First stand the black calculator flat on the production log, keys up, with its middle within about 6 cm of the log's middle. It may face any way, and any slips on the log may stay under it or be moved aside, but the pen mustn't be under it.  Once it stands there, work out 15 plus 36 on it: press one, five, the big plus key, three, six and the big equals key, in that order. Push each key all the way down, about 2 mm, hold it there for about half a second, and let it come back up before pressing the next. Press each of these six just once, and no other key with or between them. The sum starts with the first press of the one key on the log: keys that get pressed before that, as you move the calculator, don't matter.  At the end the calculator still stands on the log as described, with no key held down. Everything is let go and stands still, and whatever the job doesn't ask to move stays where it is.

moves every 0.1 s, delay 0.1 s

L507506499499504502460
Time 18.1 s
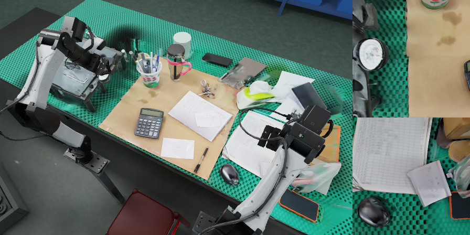C556 R586664336523588543588500453098 L422663426523587543589499454098

L515513498499508504460
L524522496499513507469
L529526496499516510487
L523521496500514509493
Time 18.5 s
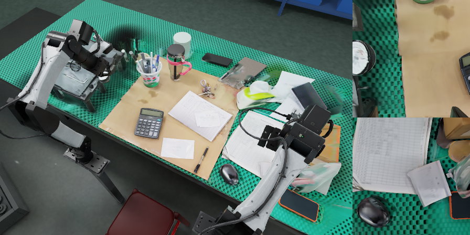C556 R586664336523588543588500453098 L428668424524589539584501445050

L522522496501514510500
L523524494501515510500
L521522494501514509500
L521523492501514510500
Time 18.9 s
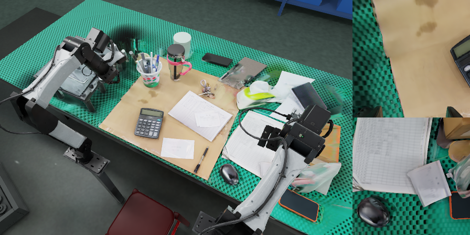C556 R586664336523588543588500453098 L436676421522592534573507432046

L523525490502516511500
L520522491502514509500
L519524490502514510500
L520525488503515510500
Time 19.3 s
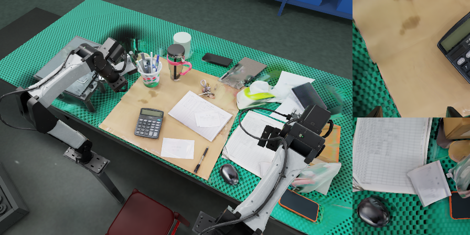C556 R586664336523588543588500453098 L444683417519593530560513421046

L518523489503514509500
L516524487503514510500
L517525485504516510500
L515522486504514509500
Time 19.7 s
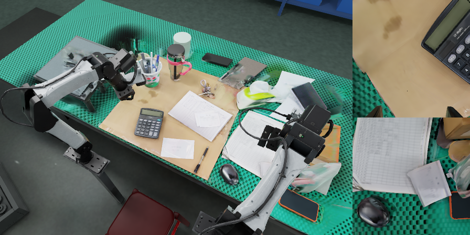C556 R586664336523588543588500453098 L451691411516594529544519412046

L514524485504514509500
L515526483505516509500
L512523485504514509500
L510525483505515509500
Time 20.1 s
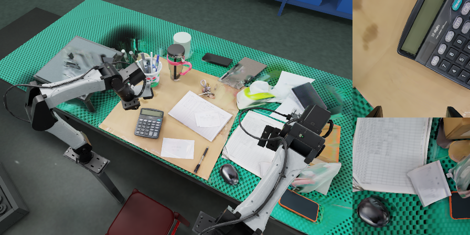C556 R586664336523588543588500453098 L456699404513595529527525407046

L512526482506516509500
L509524483505514508500
L507525483505514509500
L506526483506514508500
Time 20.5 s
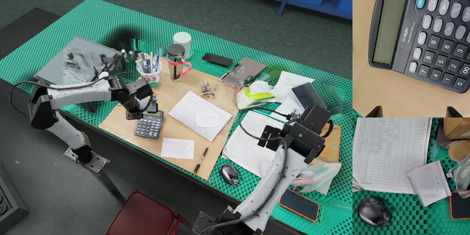C556 R586664336523588543588500453098 L460708397510595530509529405046

L506526483506514508500
L503524488505511507500
L501521493505509505500
L500519495504507504500
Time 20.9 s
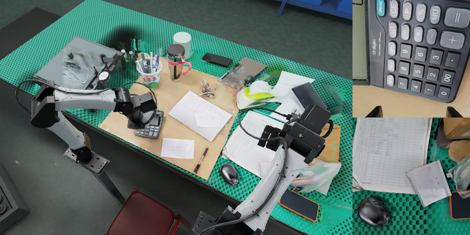C556 R586664336523588543588500453098 L462716391508594532493533406046

L500516496504506504500
L501513497503505503500
L501511497503504503500
L500509498503504502500
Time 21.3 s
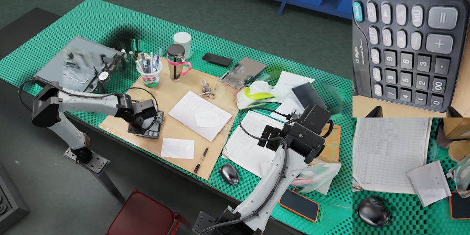C556 R586664336523588543588500453098 L462721389507594534487535407046

L501509498503504502500
L501509498503504502500
L501508498502503502500
L500506499502502502500
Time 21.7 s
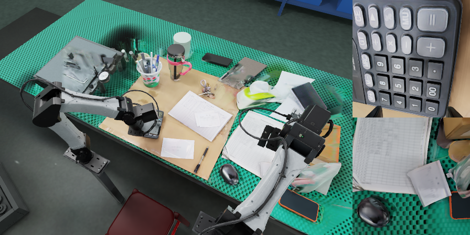C556 R586664336523588543588500453098 L462724388507593535484536408046

L501504500
L502502500
L501502501
L501502501
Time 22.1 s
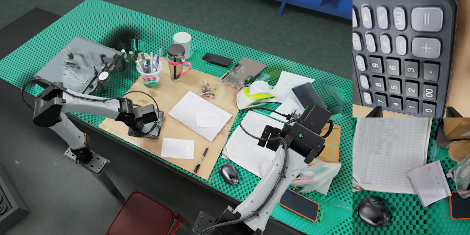C556 R586664336523588543588500453098 L462724388506593535483536408046

L501502501
hold
hold
hold
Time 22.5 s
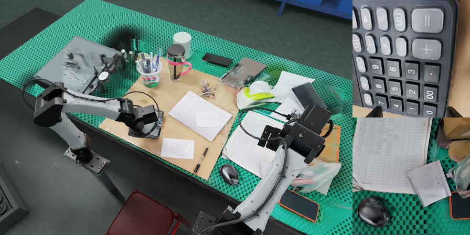C556 R586664336523588543588500453098 L462725388506593536482537409046

hold
hold
L504505496498501500494
L506509493497502500494
L505508493497501500500
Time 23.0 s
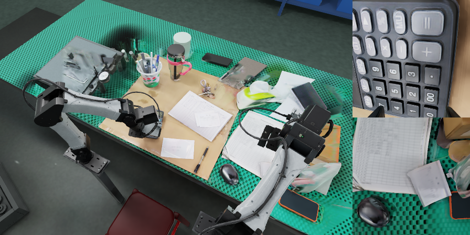C556 R586664336523588543588500453098 L463726388506593536481537409042

L503509493497501500500
L503510494497500499500
L502511494497500499500
L502511494496500500500
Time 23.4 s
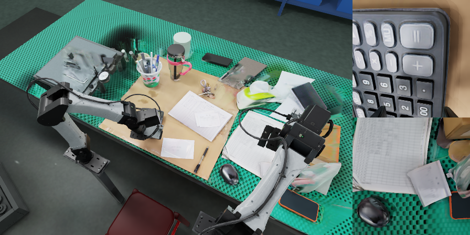C556 R586664336523588543588500453098 L464729387507593536480537409041

L502510494496500499500
L502510495496500499500
L502509494496500499500
L502507495496500500500
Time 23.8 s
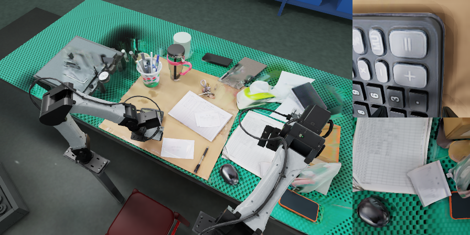C556 R586664336523588543588500453098 L464732387507593536479537409041

L501504495497500500500
L501502495497500499500
L502501496497499499500
L501501496497499499500
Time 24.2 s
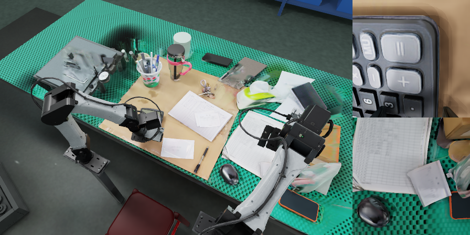C556 R586664336523588543588500453098 L464733387506593535479536409041

L502500496497499499500
L502500497
L501500498
hold
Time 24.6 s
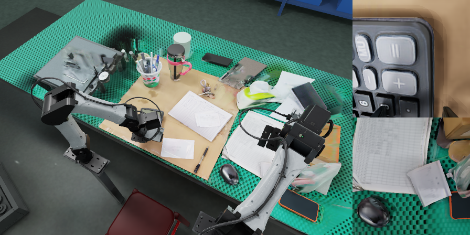C556 R586664336523588543588500453098 L464733386506594534479534408041

hold
hold
hold
hold
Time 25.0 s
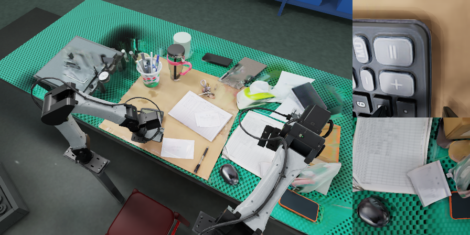C556 R586664336523588543588500453098 L464733385507594533480533408041

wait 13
L500502500500500501500
L499506499500500502500
L499505500500500502468
L500503500500500501469
L499504498499500501486
L499504499499500501489
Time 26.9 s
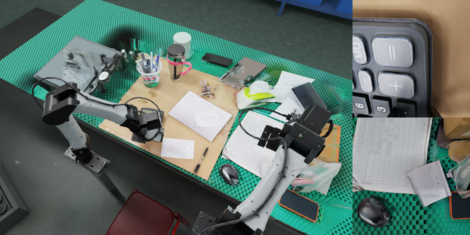C556 R586664336523588543588500453098 L464734386505594533480534408021

L499503499499500501489
L499503499499500501489
L499490499
L499477499
L507468502
L516462506501501496490
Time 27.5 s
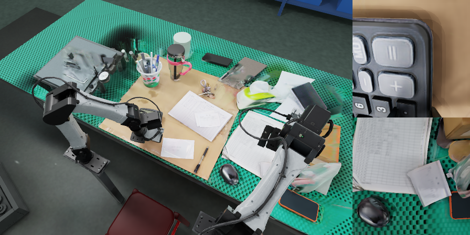C556 R586664336523588543588500453098 L462732385500595530478529407021

L519468508503501493490
L514478507504501494490
L506486505503501496490
L505487505503500496490
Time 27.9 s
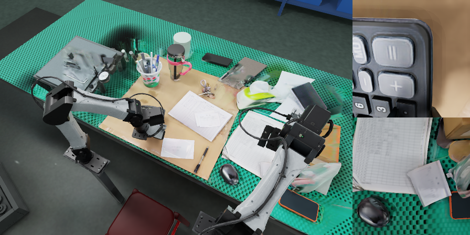C556 R586664336523588543588500453098 L466727385501596529478529407021

L505487505503501496490
L505487506503501496490
L504488505503500496490
L503490505503500497490
L502494505503500498490
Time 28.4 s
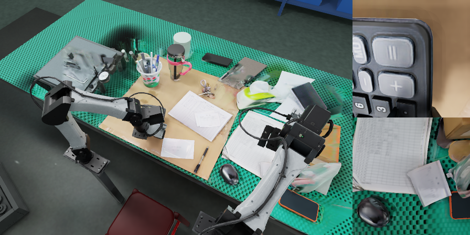C556 R586664336523588543588500453098 L467725385504595530478530407021

L500497504
L499499503
L499499502
hold
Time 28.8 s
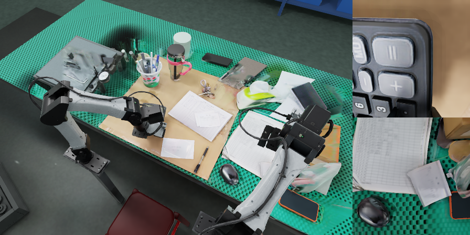C556 R586664336523588543588500453098 L467723386505595532478532408021

hold
hold
hold
L511498503499502500490
L523494506499505500490
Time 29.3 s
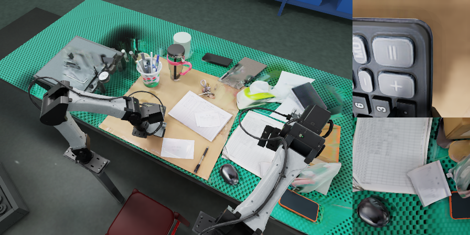C556 R586664336523588543588500453098 L467723386505595532478533408021

L536491509499508500490
L539495509498510502490
L538499509497511504490
L539501509496512504490
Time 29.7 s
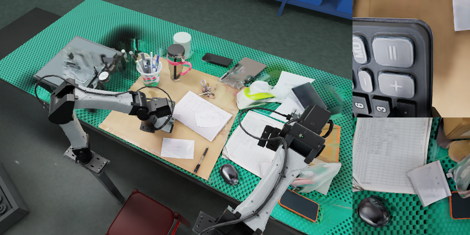C556 R586664336523588543588500453098 L478718390510594534474535410021

L541502509496513503490
L542503508496514502490
L528506503496510503490
L527509504496511503490
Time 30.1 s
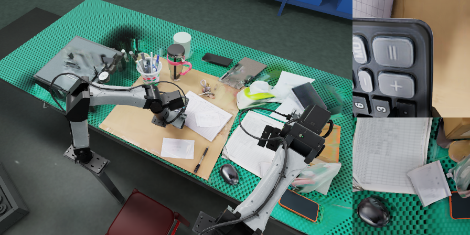C556 R586664336523588543588500453098 L492715395513594533464535414021

L531510506496511503490
L541511510496513502490
L528512504496510502490
L527516505496511502490
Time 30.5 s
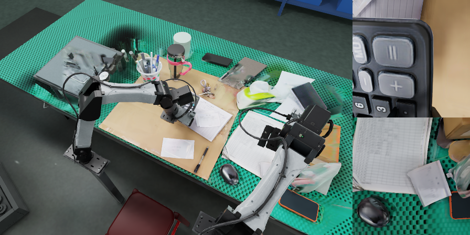C556 R586664336523588543588500453098 L502714399516594532456535418021

L531519507496512502490
L537521510497513501490
L526521505496511502490
L515526499496508502490
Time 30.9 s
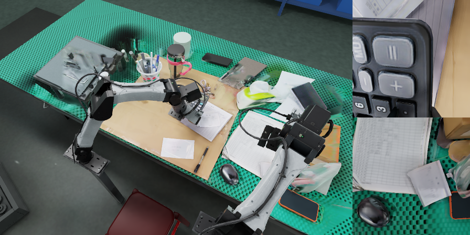C556 R586664336523588543588500453098 L511717404519593531448536423021

L509528495496505501490
L507531494496504501490
L500536492495503503490
L496538491494502505490
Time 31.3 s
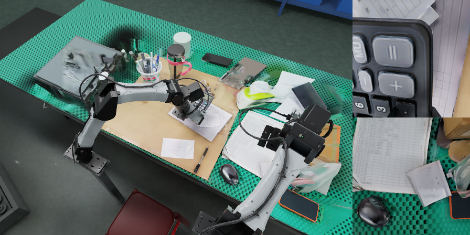C556 R586664336523588543588500453098 L515718406524592532446539426021

L494538490493502506490
L495535491494502505490
L496534491494502505490
L495534491494501505490
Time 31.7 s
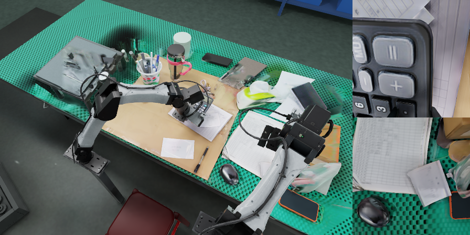C556 R586664336523588543588500453098 L515722406523592531445539426021

L495534491494501505490
L495534491494501505490
L495532491494501505490
L494529491494501505490
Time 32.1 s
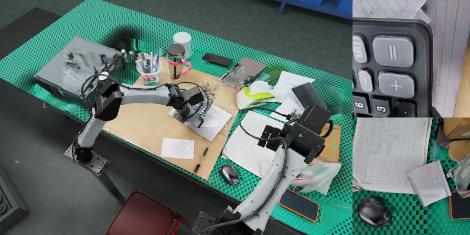C556 R586664336523588543588500453098 L515724406522592531445538426021

L494527491494501504490
L495526491494501504490
L494526491494501504490
L495524491494501504490
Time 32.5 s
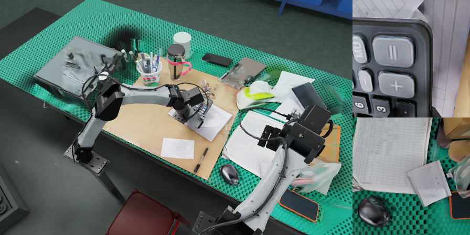C556 R586664336523588543588500453098 L515726405522593531445538426021

L495522492495501504490
L497514495497501502490
L499505497
hold
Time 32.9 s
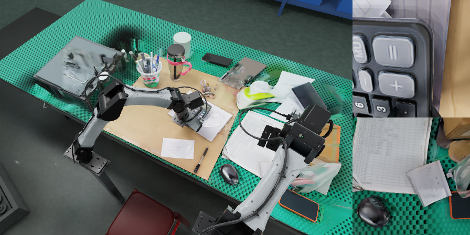C556 R586664336523588543588500453098 L514731404519594527443533425021

hold
hold
L499502499
L499504499499500501490
L498505499
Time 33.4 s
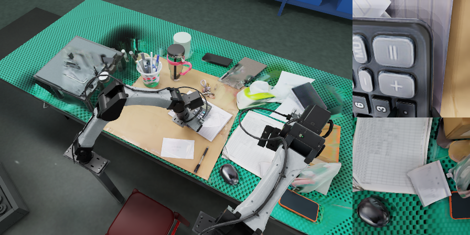C556 R586664336523588543588500453098 L514732404520594527443533425021

L498507498499500502490
L497509498499500503490
L497511498499500503490
L497512498499500504490
L496514498498500504490
L497514498498500504490
L500500500500500500490
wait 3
L500501500500500500514
L499501500500500500510
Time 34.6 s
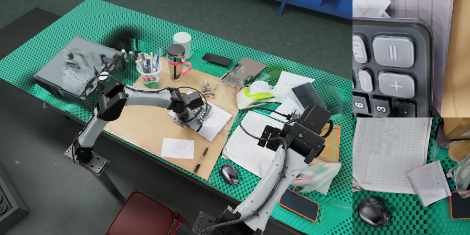C556 R586664336523588543588500453098 L514732404520594527443533425022

L499501500500500501506
hold
hold
hold
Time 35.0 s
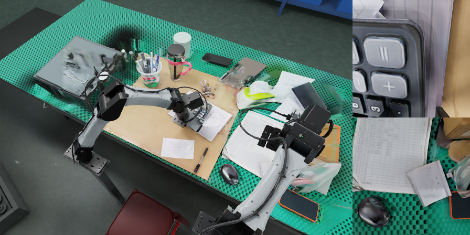C556 R586664336523588543588500453098 L514732404520594527443533425031

L502482501501500496500
L505463502503500492500
L501451511499501493500
L498440521495502495500
L501449526494502493469
L507464523495503491469
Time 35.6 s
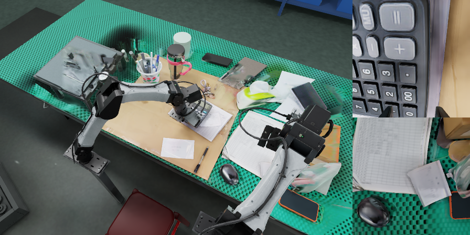C556 R586664336523588543588500453098 L511724408518596523444529423020

L503483511495504494491
L504487505496505495500
L505488504496504496500
L505489506497503496500
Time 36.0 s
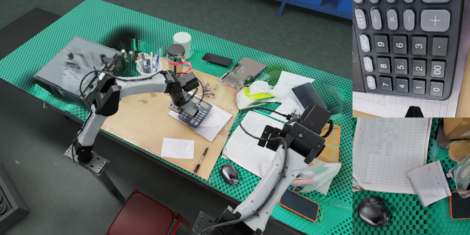C556 R586664336523588543588500453098 L510720413521596518444527422000

L505491508497503496500
L504495508497503497500
L504496506497502497500
L505497503498502498500
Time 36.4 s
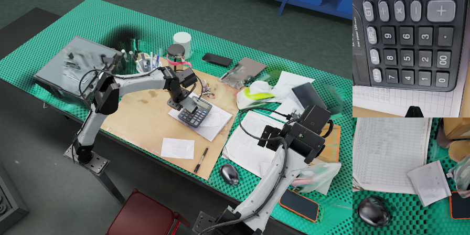C556 R586664336523588543588500453098 L509719415523596515443526422000

L506496500
L507496500
L507496500
L507496500
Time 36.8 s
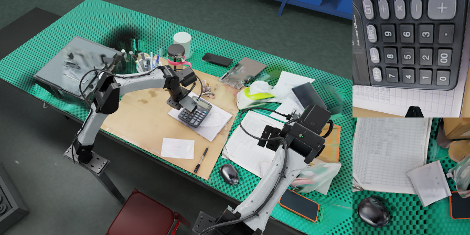C556 R586664336523588543588500453098 L509719415523596513443525422000

L505497500
L503498500
hold
hold
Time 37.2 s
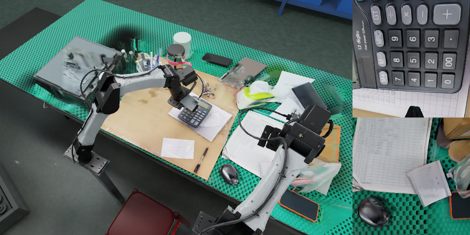C556 R586664336523588543588500453098 L511718416525596513442525422000

hold
L502502499
L503504498
L501519497498500504500
L499532497497500506500
L497536497496500507500
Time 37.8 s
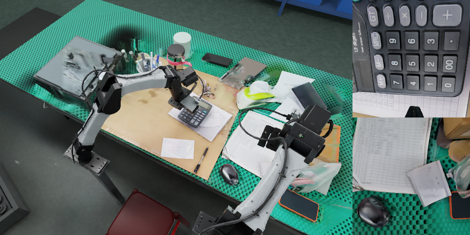C556 R586664336523588543588500453098 L511721416523597512442523422000

L494539496496499508500
L494539496496499508500
L494533496497500507500
L493533496497500507500
